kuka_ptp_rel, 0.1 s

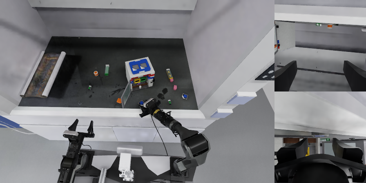R joints 26 94 -38 -37 -26 28, 355 -65 31, 65 59 -48, -67 75 1, 53. L joints -4 0 3 -1 8 -3, 187 282 90, 99 -8 -7, 7 100 -7, 86. Camera -86 -37 940, 51 2 -86, 6 -100 1

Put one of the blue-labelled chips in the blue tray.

R: PTP_REL {A1 0.27, A2 0.73, A3 -0.22, A4 1.05, A5 -0.34, A6 -1.00}
R: GRIP(53.9)
